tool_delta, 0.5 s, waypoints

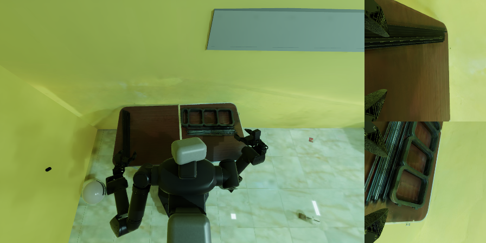R 490 1127 412, -27 58 77, 94 0 34, 92. L -438 1231 273, 7 53 84, 100 0 -9, 92. Camera 1325, 1 92 40, 100 -1 0

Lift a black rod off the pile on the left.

L431464460525495483500
